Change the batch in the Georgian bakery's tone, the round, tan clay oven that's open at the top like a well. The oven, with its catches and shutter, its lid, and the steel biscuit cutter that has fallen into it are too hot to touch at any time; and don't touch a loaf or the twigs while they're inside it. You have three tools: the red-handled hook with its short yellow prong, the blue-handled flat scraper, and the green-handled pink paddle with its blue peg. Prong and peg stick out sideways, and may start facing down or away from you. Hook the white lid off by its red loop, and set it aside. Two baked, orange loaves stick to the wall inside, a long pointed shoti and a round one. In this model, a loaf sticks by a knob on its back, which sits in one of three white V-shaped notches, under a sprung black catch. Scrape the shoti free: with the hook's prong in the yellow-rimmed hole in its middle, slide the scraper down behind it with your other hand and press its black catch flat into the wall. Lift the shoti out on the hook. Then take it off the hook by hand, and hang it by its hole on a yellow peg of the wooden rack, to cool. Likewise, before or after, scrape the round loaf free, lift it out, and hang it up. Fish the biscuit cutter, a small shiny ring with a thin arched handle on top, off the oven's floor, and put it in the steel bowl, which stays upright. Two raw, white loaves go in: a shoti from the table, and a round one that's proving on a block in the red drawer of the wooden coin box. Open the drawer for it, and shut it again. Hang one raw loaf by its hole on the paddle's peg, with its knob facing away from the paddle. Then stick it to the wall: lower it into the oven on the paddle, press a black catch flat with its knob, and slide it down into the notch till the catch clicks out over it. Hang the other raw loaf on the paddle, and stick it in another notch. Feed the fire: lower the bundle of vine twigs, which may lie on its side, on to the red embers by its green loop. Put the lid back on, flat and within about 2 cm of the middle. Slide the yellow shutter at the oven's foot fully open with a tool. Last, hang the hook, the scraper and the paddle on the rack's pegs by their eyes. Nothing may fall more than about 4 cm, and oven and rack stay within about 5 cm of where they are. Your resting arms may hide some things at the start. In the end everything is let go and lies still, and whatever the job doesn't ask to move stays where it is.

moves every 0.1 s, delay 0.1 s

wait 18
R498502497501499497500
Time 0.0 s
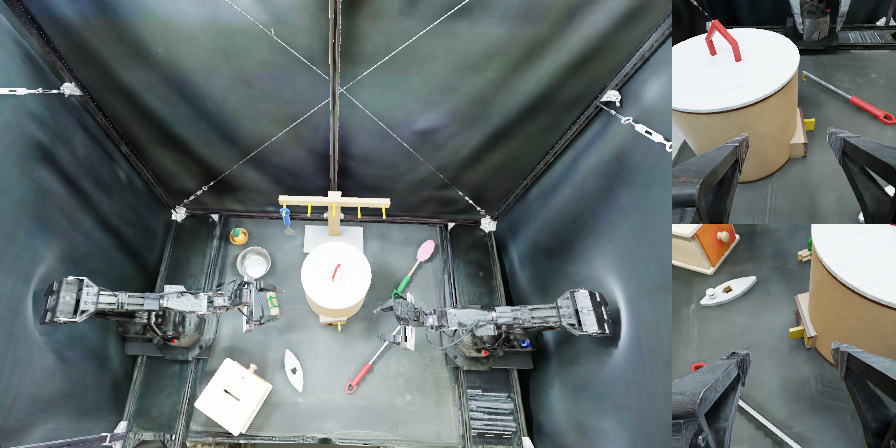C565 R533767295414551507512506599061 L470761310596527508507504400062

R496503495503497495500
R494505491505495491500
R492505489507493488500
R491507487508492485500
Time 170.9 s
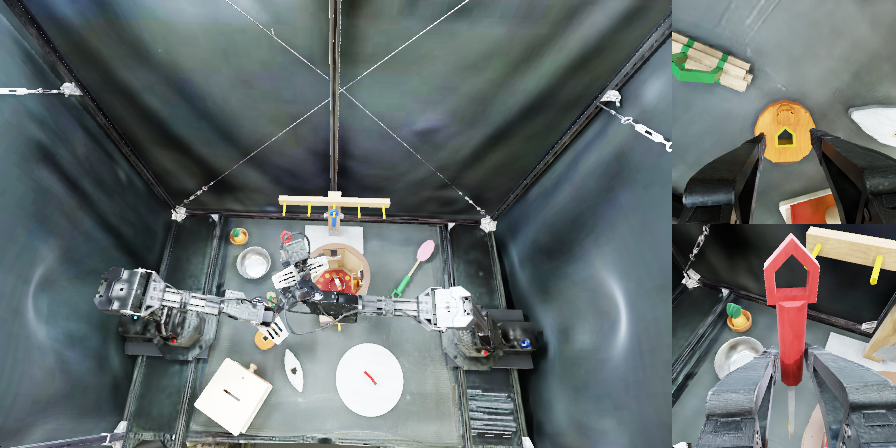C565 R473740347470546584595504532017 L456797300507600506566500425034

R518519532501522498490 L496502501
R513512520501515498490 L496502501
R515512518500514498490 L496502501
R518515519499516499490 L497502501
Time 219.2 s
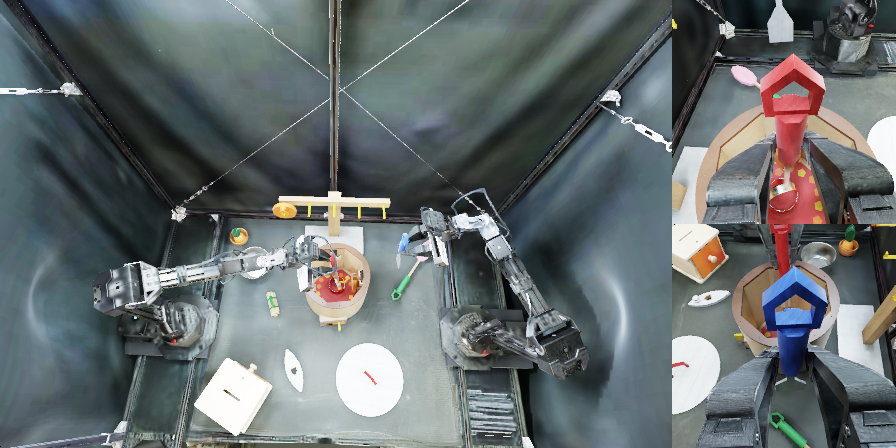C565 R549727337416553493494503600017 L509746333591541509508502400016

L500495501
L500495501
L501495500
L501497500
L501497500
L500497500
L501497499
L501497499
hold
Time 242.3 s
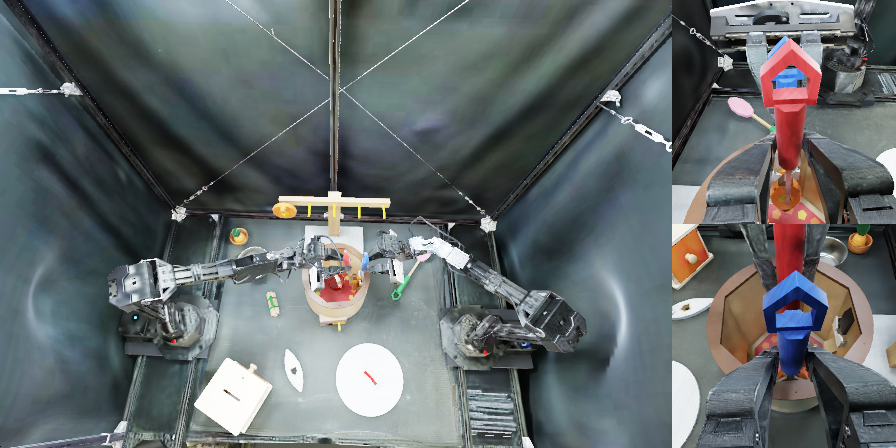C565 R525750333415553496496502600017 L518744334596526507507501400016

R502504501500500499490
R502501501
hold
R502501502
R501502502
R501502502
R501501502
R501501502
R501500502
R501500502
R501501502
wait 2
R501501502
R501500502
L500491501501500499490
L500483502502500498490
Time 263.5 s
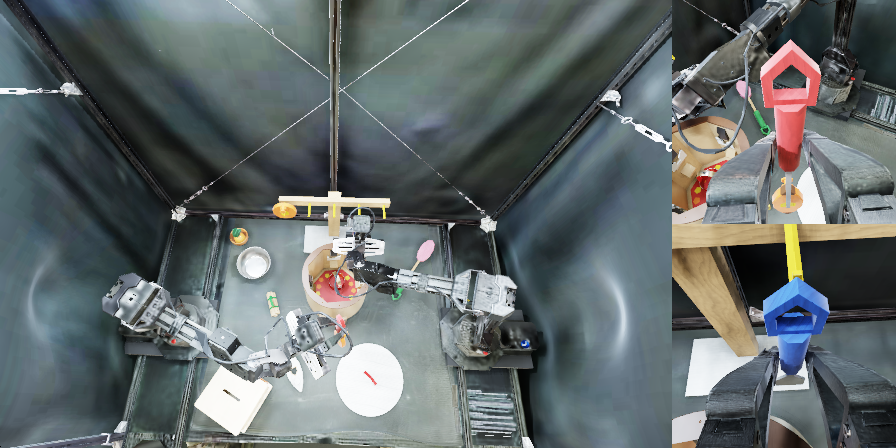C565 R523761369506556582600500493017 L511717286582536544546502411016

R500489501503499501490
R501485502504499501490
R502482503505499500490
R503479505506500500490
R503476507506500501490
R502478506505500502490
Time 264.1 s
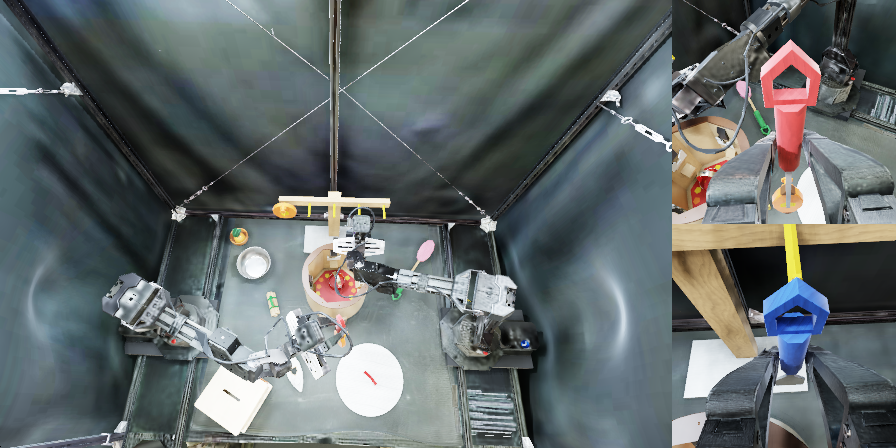C565 R524760370506555583600499493017 L511717286582536544546502411016

R501480505505500502490
R499483503504499502490
R499486502503499502490
R498489502503499502490
R498491501
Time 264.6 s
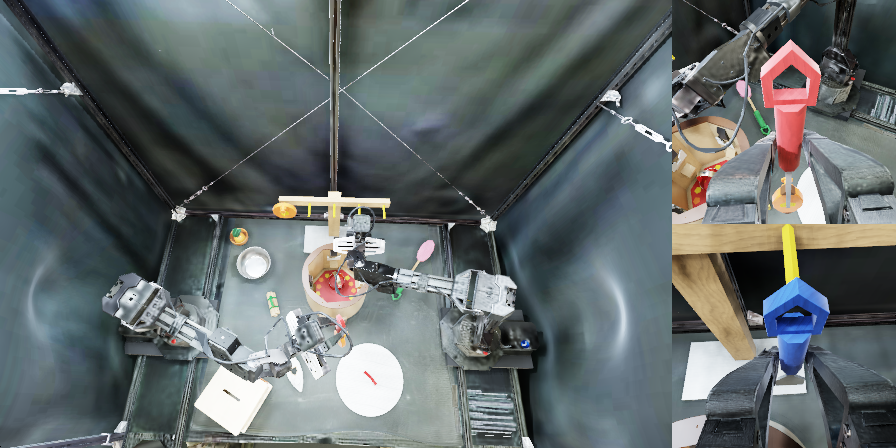C565 R524760370506555583600499493017 L511717286582536544546502411016

R499491501
R499490501
R499490501
R500490501
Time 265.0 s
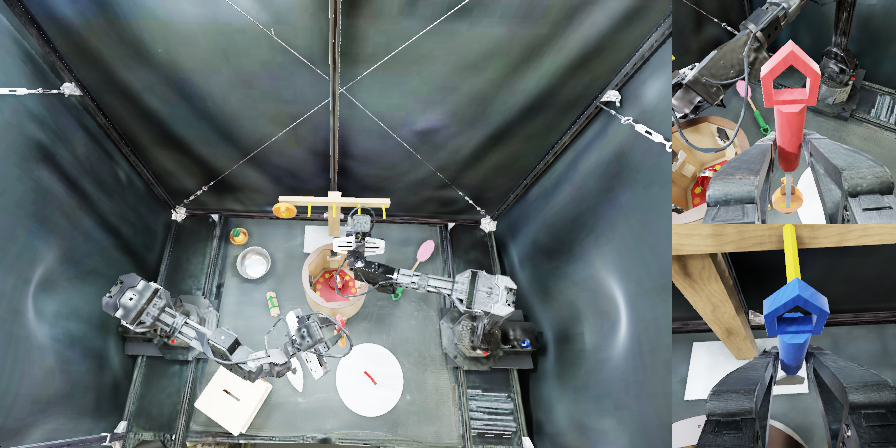C565 R524760370506555583600500493017 L511717286582536544546502411016

R500490501
R500490501
R500490501
R500490501
R500491501
R500493501
R500494500
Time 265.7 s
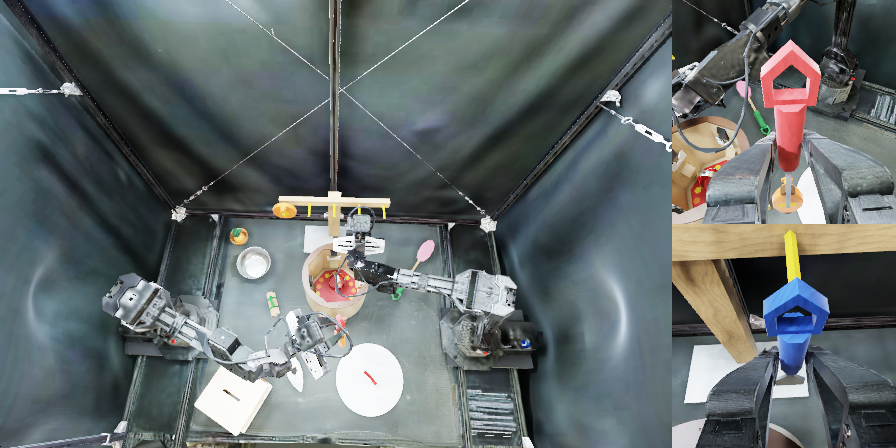C565 R524759371506554584600500494017 L511717286582536544546502411016

R500494499
R500494499
R501494500
R501494500
R501495500
R500494499
R500494499
R500495500
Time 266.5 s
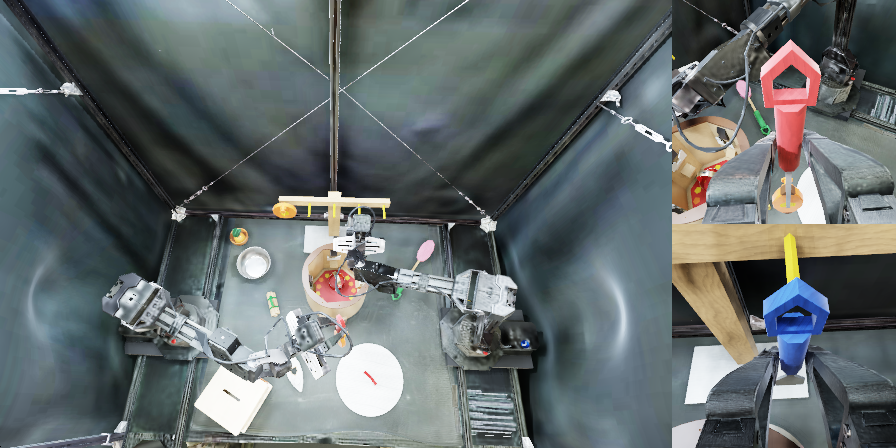C565 R524759371505553584600500494017 L511717286582536544546502411016

R500496500
R500496500
R500496500
R500496500
R500497500
R500498500
hold
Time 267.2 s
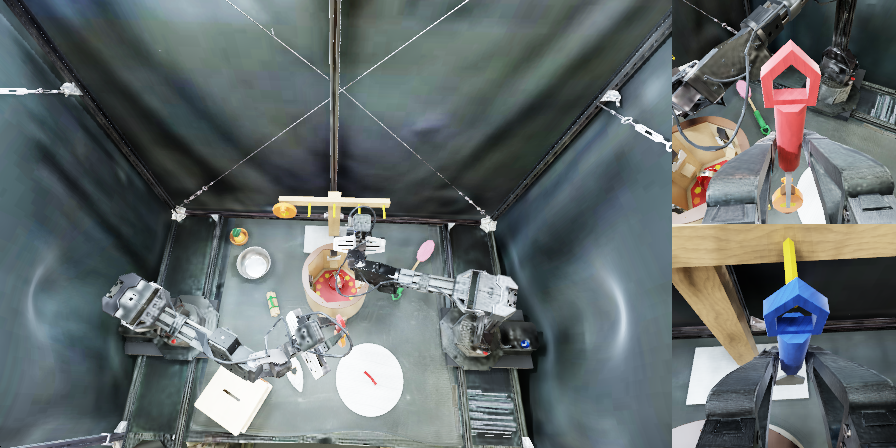C565 R524758371505553585600500494017 L511717286582536544546502411016

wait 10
R499499500
R498499500499499499490
R499499501
R499501502498500499490
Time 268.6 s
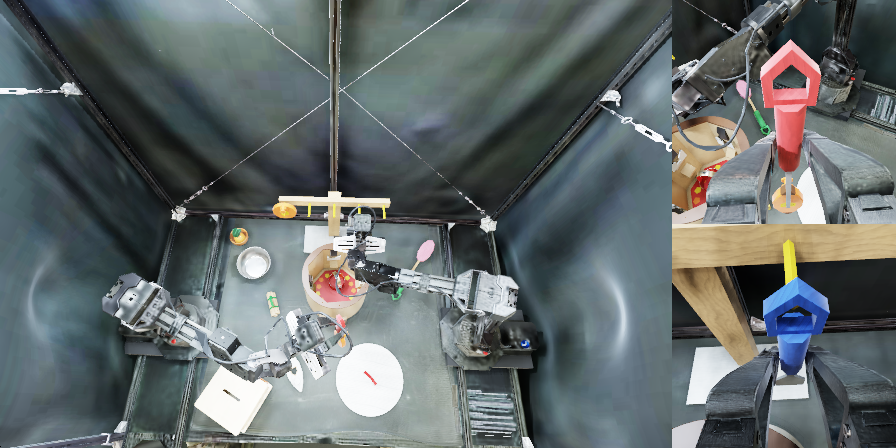C565 R524758371505553584600500494017 L511717286582536544546502411016

R499501505
R498500506
R499501509
R499501511
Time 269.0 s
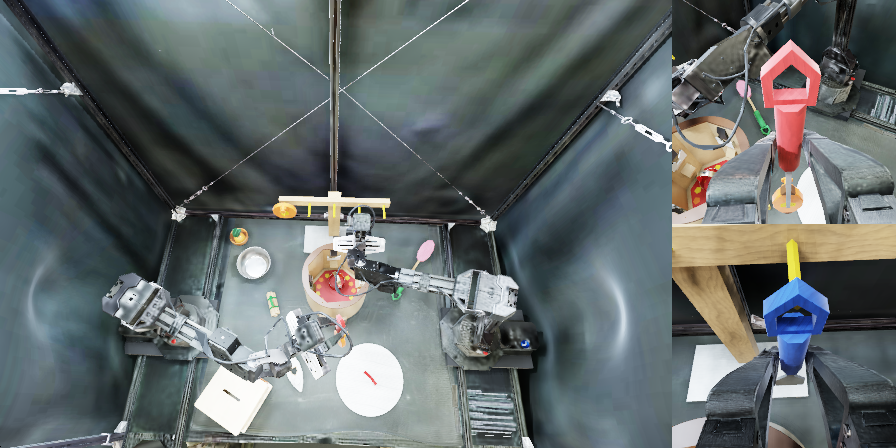C565 R523757371505554584600500495017 L511717286582536544546502411016

R499502511
R499503512499501500490
R500503511
R503503511
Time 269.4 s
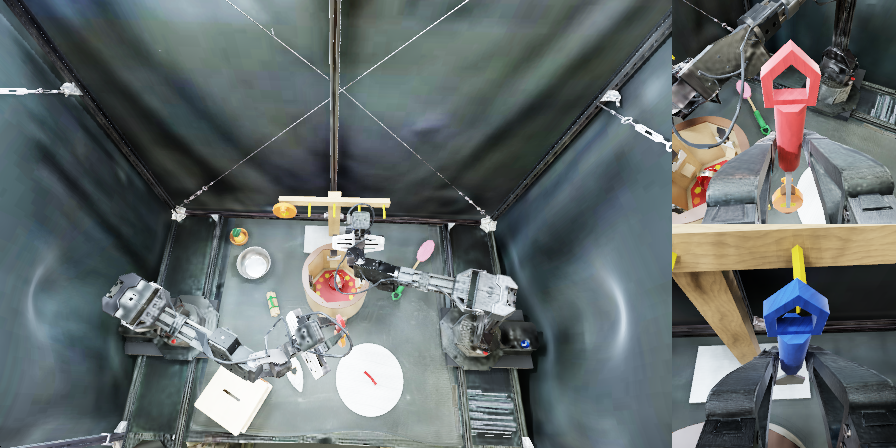C565 R523757372504555584600500495017 L511717286582536544546502411016

R503503510
R504503509500502500490
R504503509
R503503509
R505503510
R505503510
R504503509
R504503509
R505503510
R505503510
R504503509
R504503509
R504503509
R505503509
R504503509
R504503508
R505504508
R504503508
R504503508
R505504508
R505504508
R506503503
R507503499
R509503496
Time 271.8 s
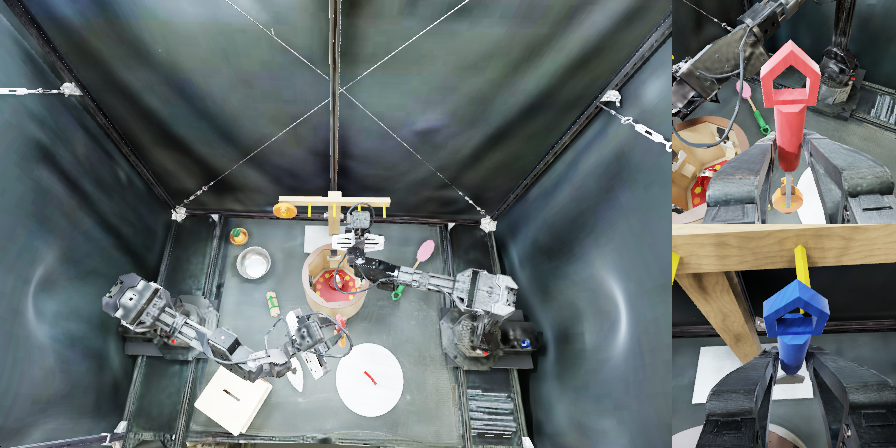C565 R523758372504555584600501495017 L511717286582536544546502411016

R506501494
R505500493499501500490
R505501492
R503502492
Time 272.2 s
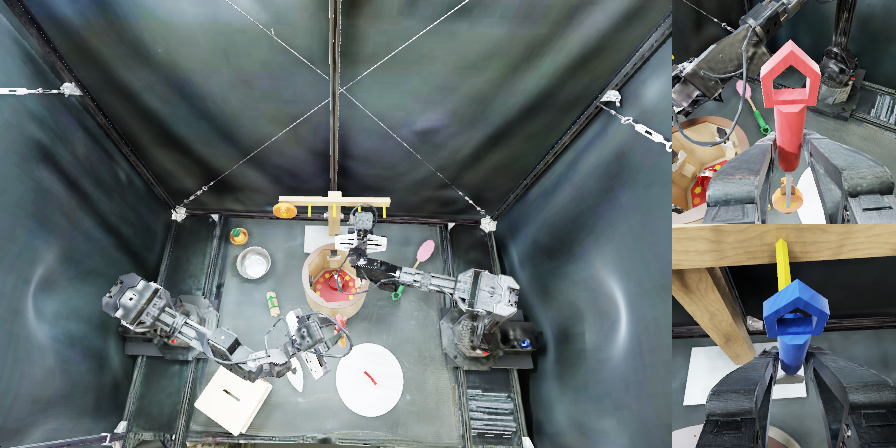C565 R526758371506555583600500493017 L511717286582536544546502411016

R501501493
R500500495
R497499496
R494499496499499501490
R495499497
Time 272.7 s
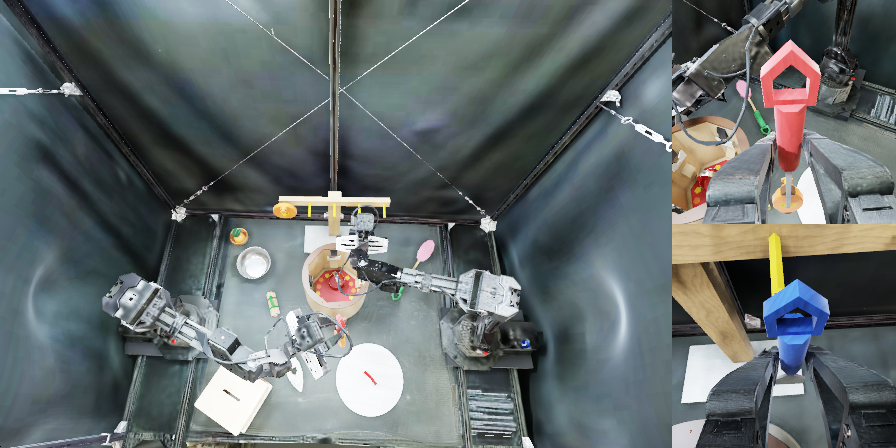C565 R526759371506555583600500493017 L511717286582536544546502411016

R495499497
R495499497
R495499497
R495499497
R495499497
R495499497
R495500497
R496500497
R497501498
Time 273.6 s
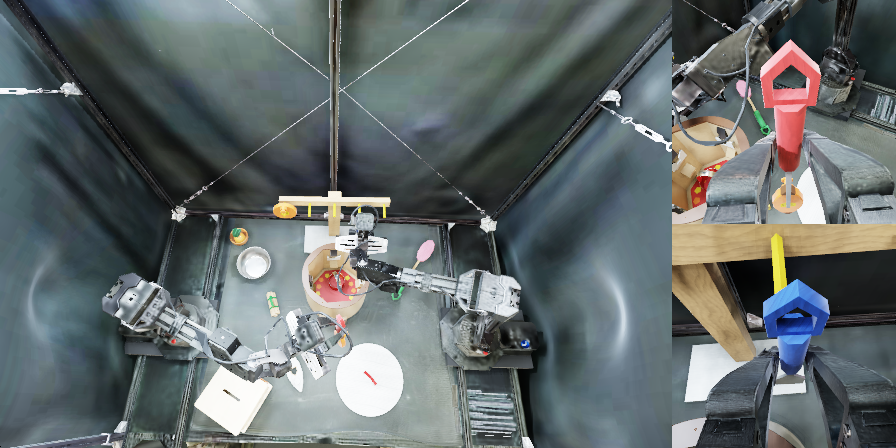C565 R525758370506555583600501493017 L511717286582536544546502411016

R497500498
R498500498
R497500498
R497500498
R497500498
R498501499
R498501499
R498501499
R498501499
R498501499
R498501499
R498501499
R495502499500498499490
R492503499499497499490
R491503499499497499490
R494502499
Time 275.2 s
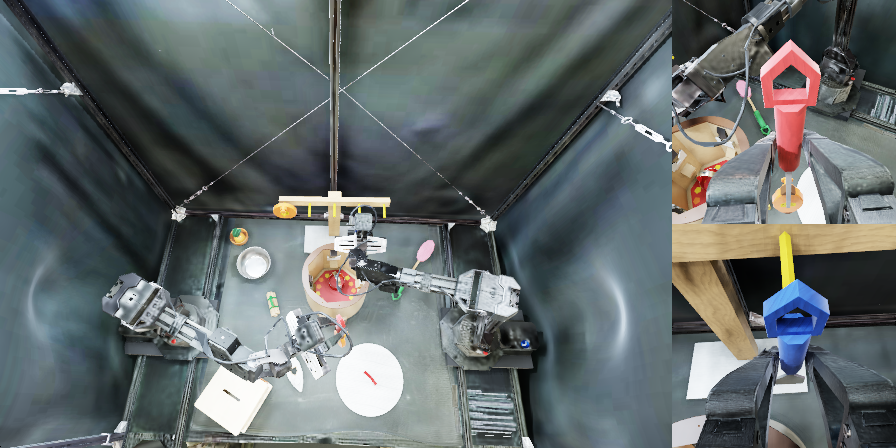C565 R524758370504556583600500495017 L511717286582536544546502411016

R496502499
R499500499
R501499500500501501490
hold
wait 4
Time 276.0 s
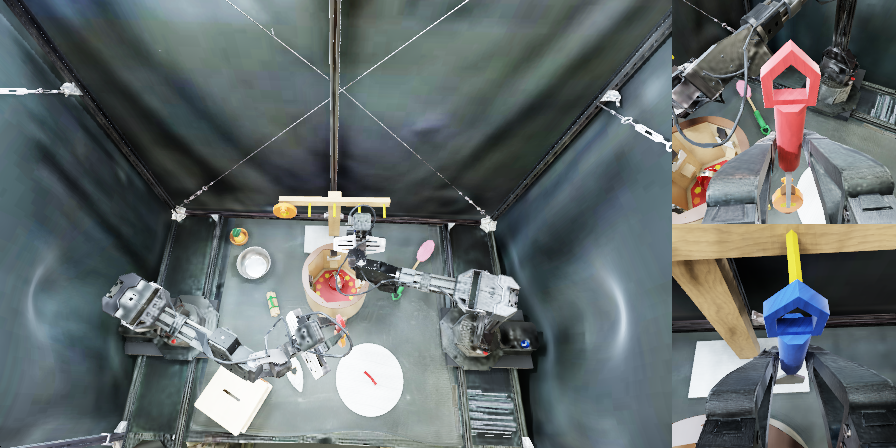C565 R524759370504556583600500495017 L511717286582536544546502411016

R502499502
R504499506500500499490
R502500507
R500501509
R500501508
R500501508
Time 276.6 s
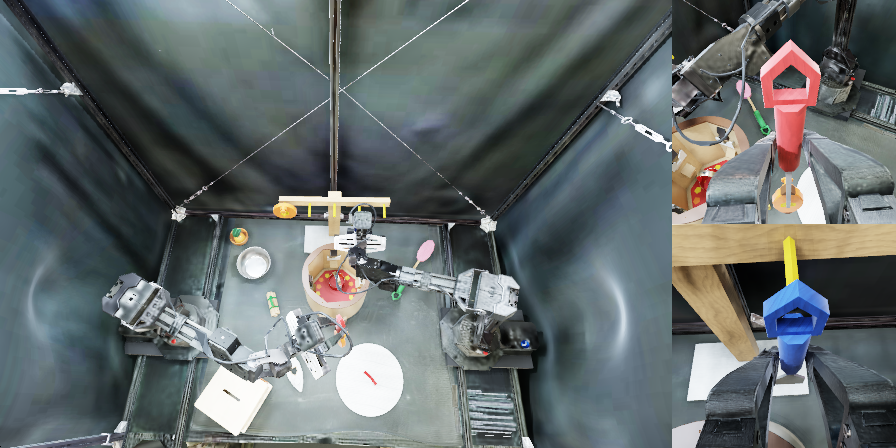C565 R524758372504556583600501495017 L511717286582536544546502411016

R500502508
R500502509
R500501510
R500502509
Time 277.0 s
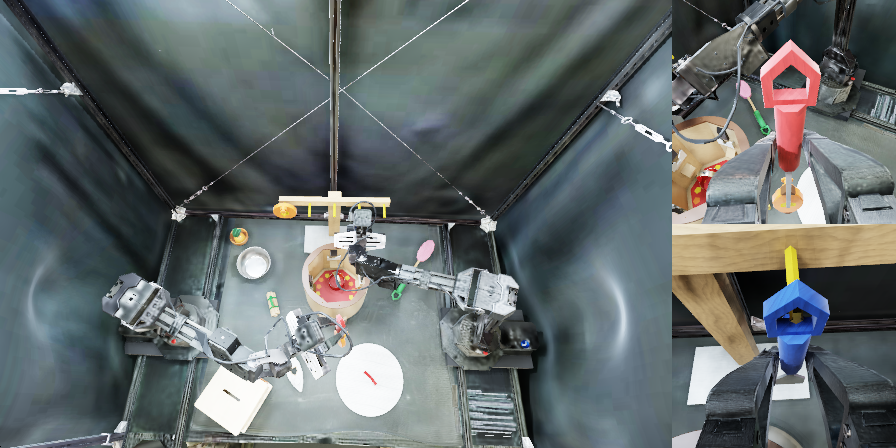C565 R524758374504556583600501495017 L511717286582536544546502411016

R500501506
R500501502
R500500501500500500490
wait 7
R501502506
R502504511500500499490
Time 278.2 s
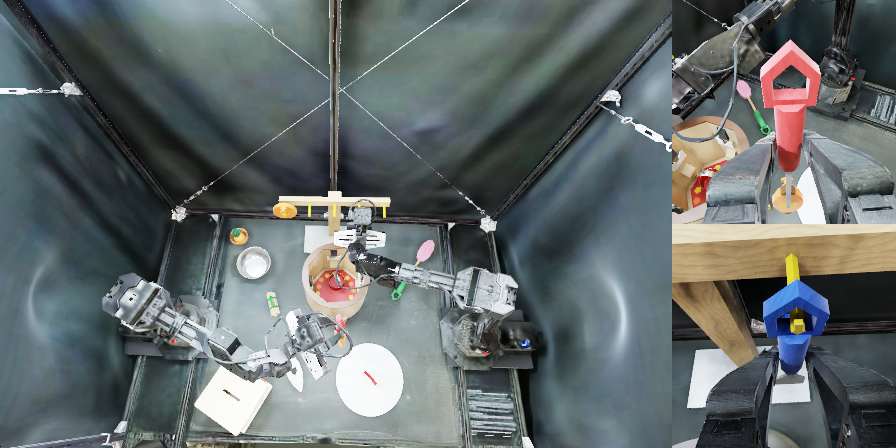C565 R524758375504556583600501495017 L511717286582536544546502411016

R502504513
R501504513501500498490
R502510507
R503516502500500498490
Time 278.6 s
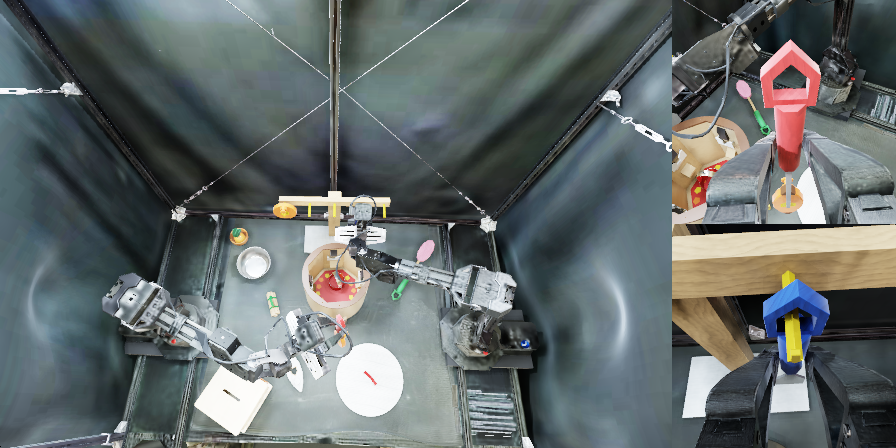C565 R524759379504555583600500495017 L511717286582536544546502411016

R503515499
R503511498
R500503498499500500490
R497500498499500501490
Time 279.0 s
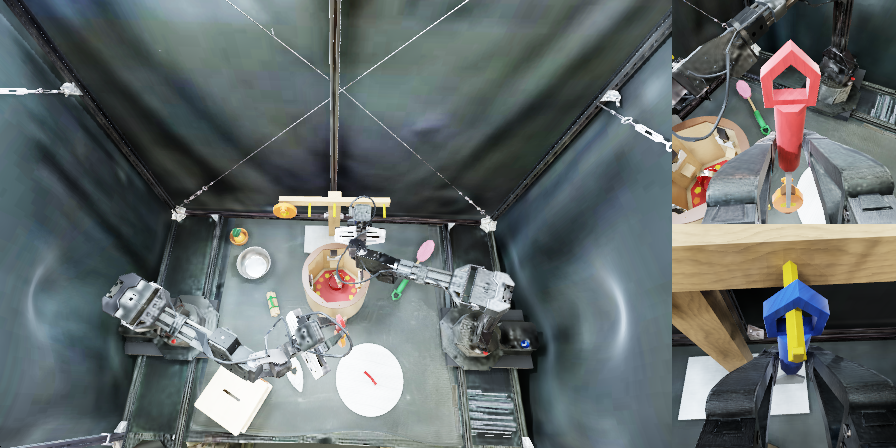C565 R525761379504555583600500495017 L511717286582536544546502411016

R498500498499500501522
R498500498500500501522
R499500498500500500518
R499500498
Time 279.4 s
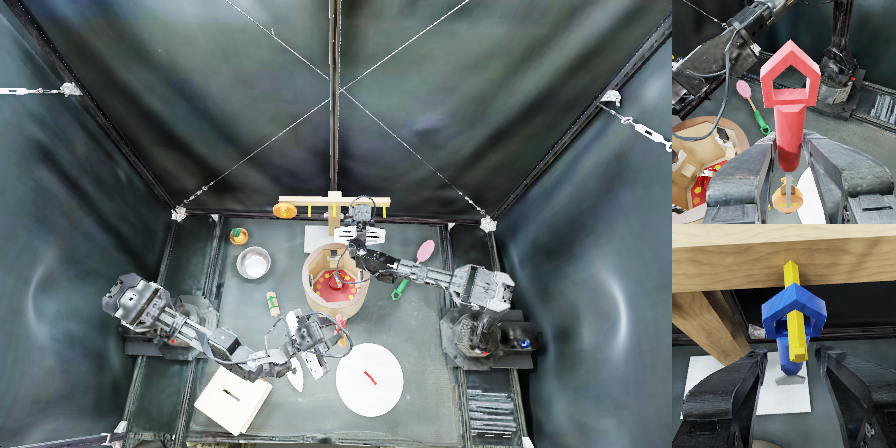C565 R524761379504556583600500495038 L511717286582536544546502411016

R499500498
hold
R499501498
R501496489
R504490479500499499500
R504483470
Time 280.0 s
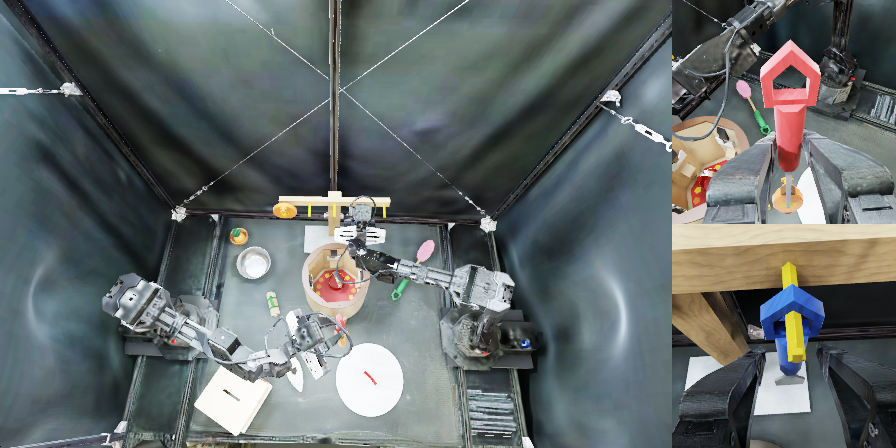C565 R525760377505556583600500494038 L511717286582536544546502411016

R502481464499498499500
R500485469497493499500
R498490475496489500500
R499494481495484501500
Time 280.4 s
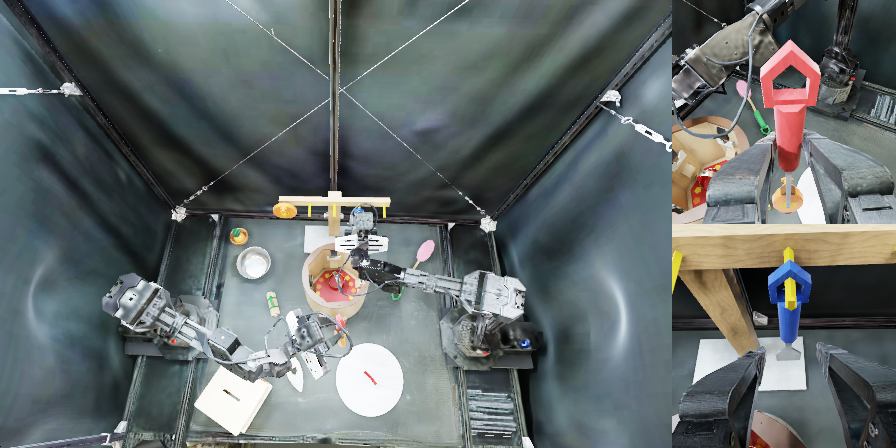C565 R524753367499557582600500501038 L511717286582536544546502411016

R500496484495482501500
R500497483494480501500
R500498483494480501500
R500499481494479501500
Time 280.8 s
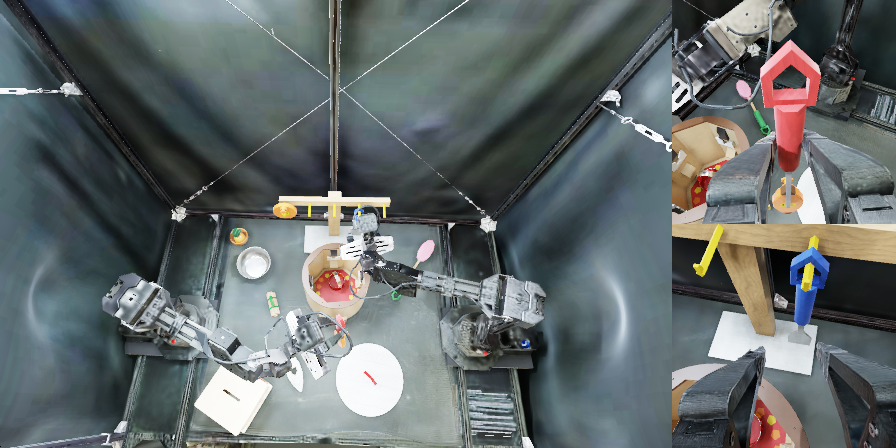C565 R523751361479562576597502525038 L511717286582536544546502411016

R500500480495479502500
R500501479495479502500
R500502478495480502500
R500503477495480503500
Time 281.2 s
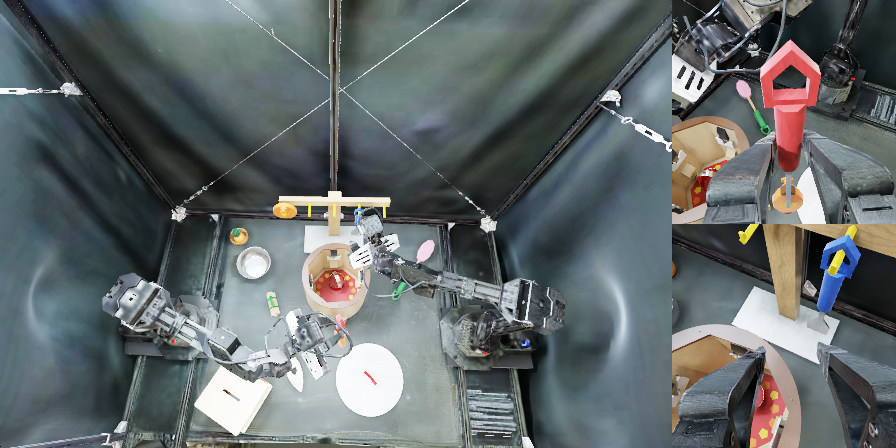C565 R522749354459565565587505549038 L511717286582536544546502411016

R500503476495480504500
R499503474496479504500
R499503473497479504500
R498503472497480505500
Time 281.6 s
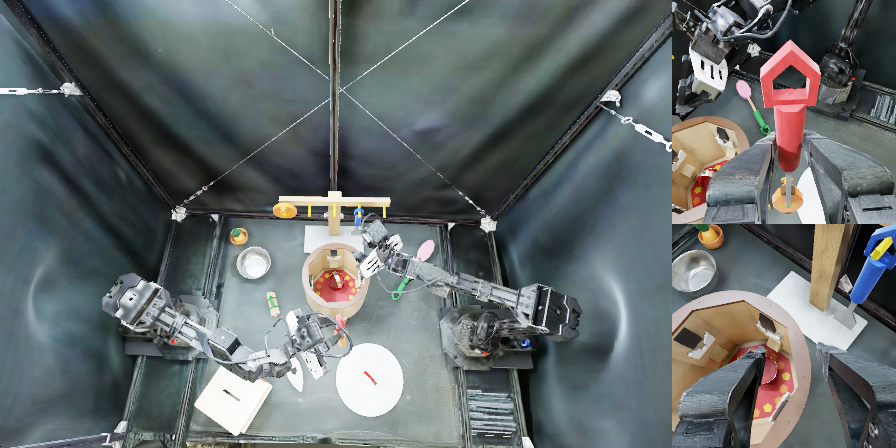C565 R522748345442564550570509571038 L511717286582536544546502411016

R498504470497480506500
R498504469497481506500
R498505467497481506500
R498506467497481506500
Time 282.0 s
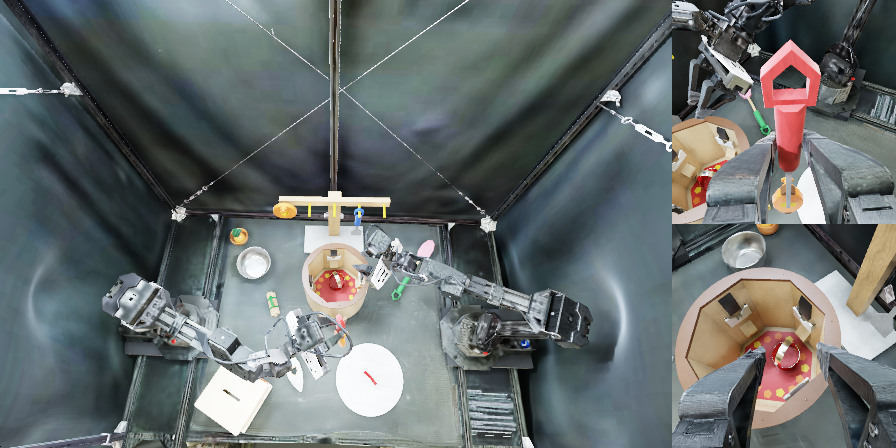C565 R521748335427560533548510587038 L511717286582536544546502411016

R499506466497481507500
R499507466497482507500
R499507466496483508500
R500509466496483508500
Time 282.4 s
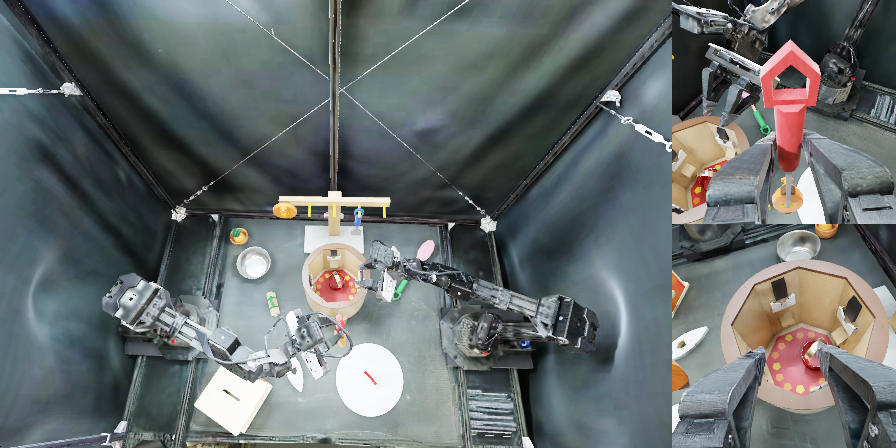C565 R520748323417554514522510597038 L511717286582536544546502411016

R500509466496483508500
R500511467496483507500
R499514467496482507500
R500514468496483508500
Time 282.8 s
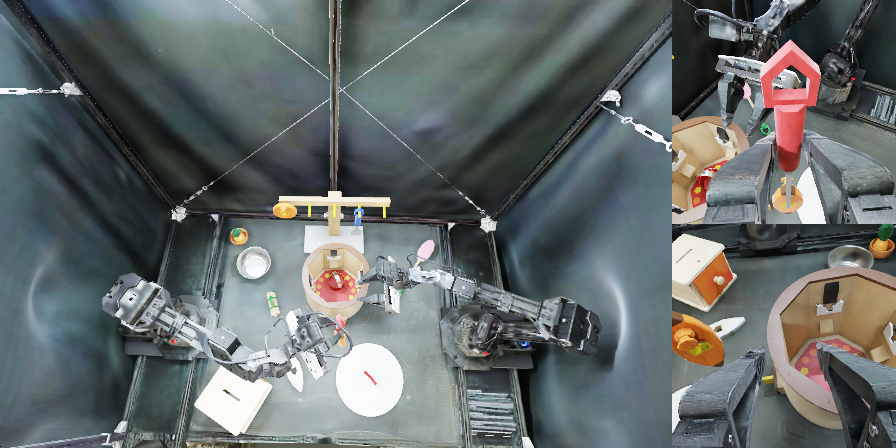C565 R520750311411545494497508600038 L511717286582536544546502411016

R501515468496483509500
R502513468496483510500
R502513469496484510500
R502512472495486509500
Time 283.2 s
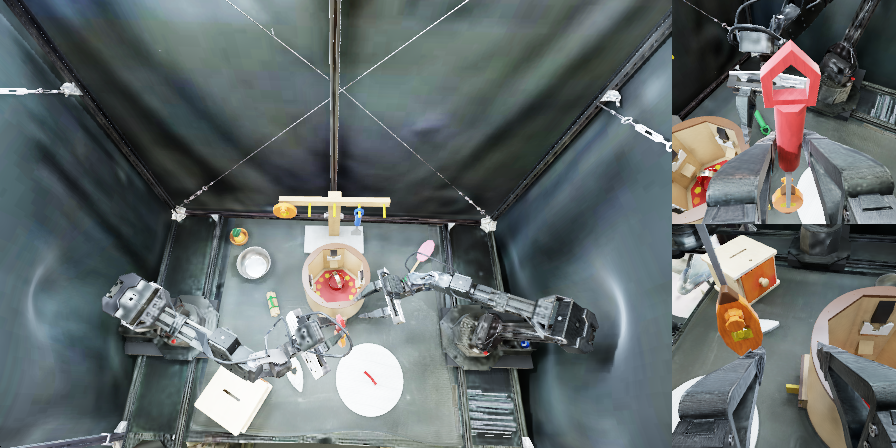C565 R521752300410534474473503596038 L511717286582536544546502411016

R502512475495488507500
R502510478495490505500
R501508484496494503500
R501508486496495503500
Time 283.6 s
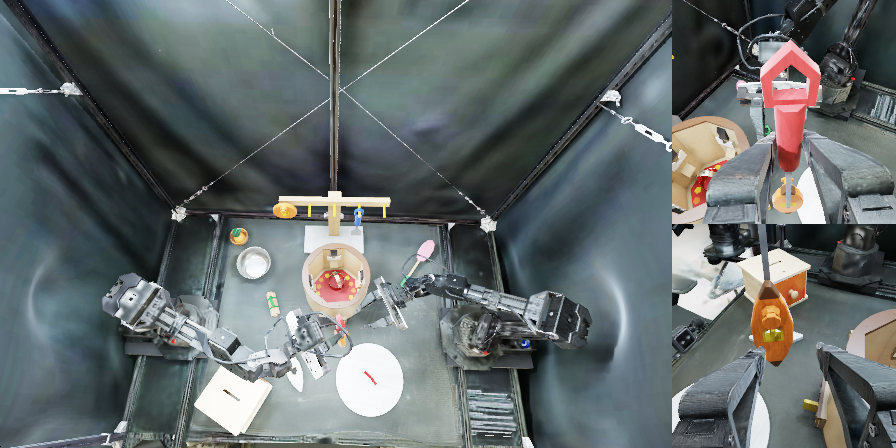C565 R521754294411526462461500592038 L511717286582536544546502411016

R501509487496495502500
R501509488496496502500
R501507492496498500500
R501506495496499499500
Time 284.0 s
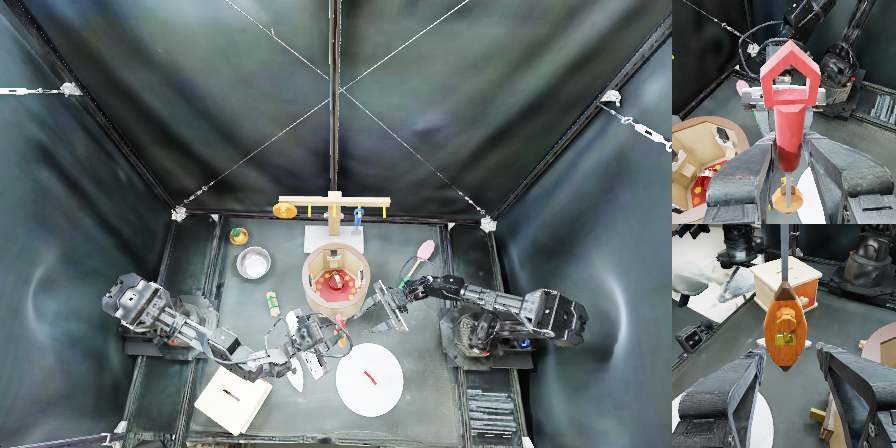C565 R521754291412522458457498590038 L511717286582536544546502411016

R500501498497500500500
R498496500498500501500
R498496499
R498497500
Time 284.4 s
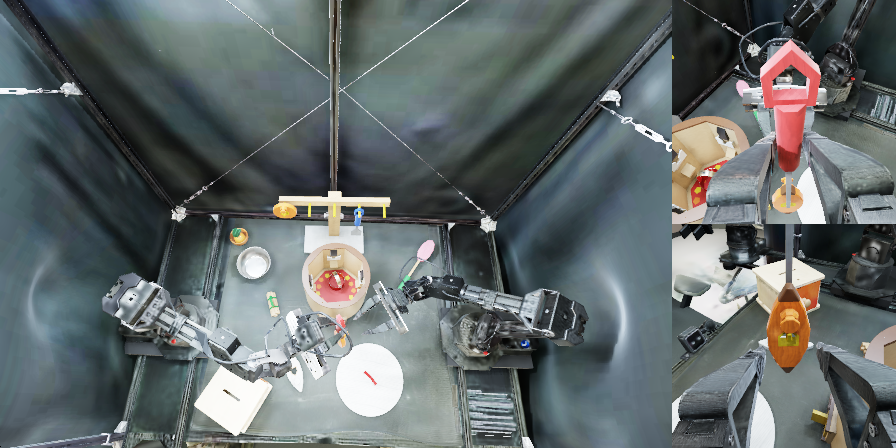C565 R521754291412522458456497590038 L511717286582536544546502411016

hold
hold
hold
hold
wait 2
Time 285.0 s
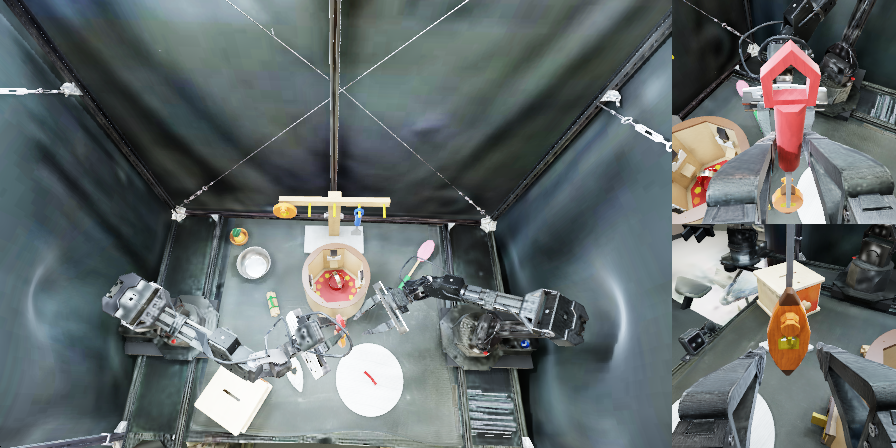C565 R521753290412521457456498590038 L511717286582536544546502411016

hold
hold
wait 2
R497505497499501500500 L500500501
R494510494497501500500 L499500501
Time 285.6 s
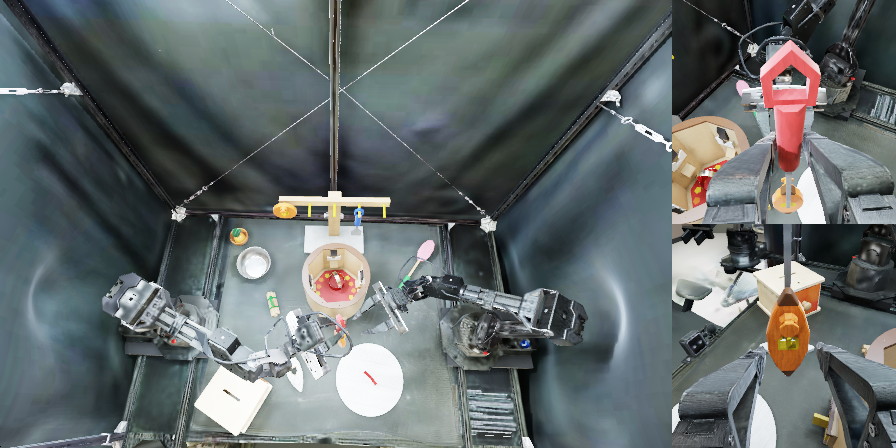C565 R520753291411520458457500590038 L511717286582536544546502411016

R490506492499500500500
R488502491500500501500
R486500492
R486500492
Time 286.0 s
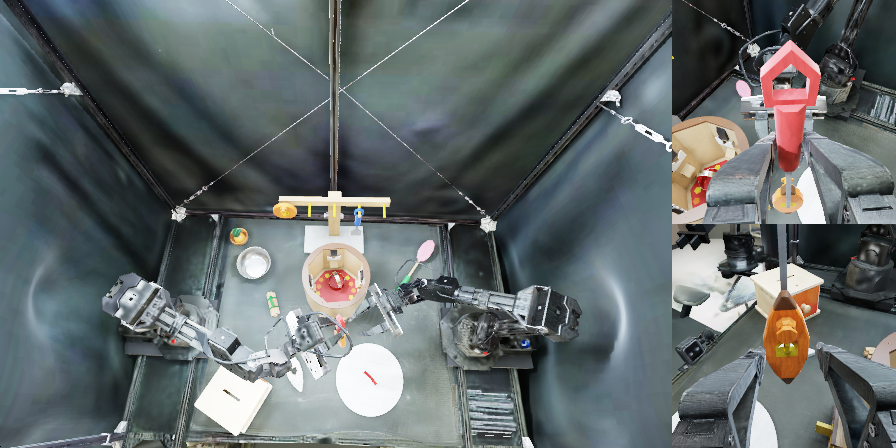C565 R516755289411519459458501591038 L511717286582536544546502411016

R488501492
R490501493
R492501494
R493500494
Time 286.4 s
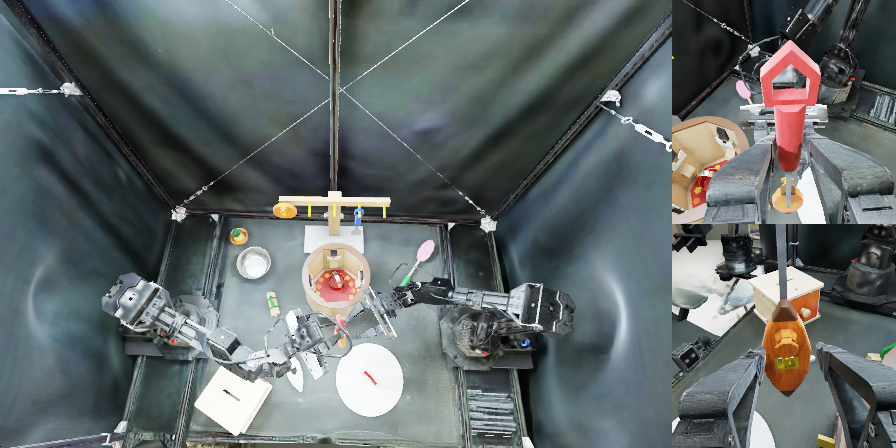C565 R512755287411519459458501591038 L511717286583536544546502411016

R493500494
R492500494
R495500495
R497499495
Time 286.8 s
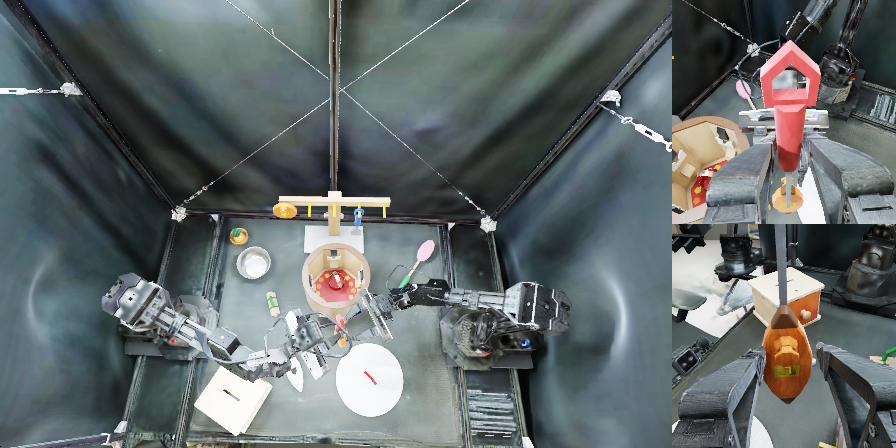C565 R510756286411519459458501591038 L511717286583536544546502411016

R500499497
R501499497501498500500
R501499498
R501499498
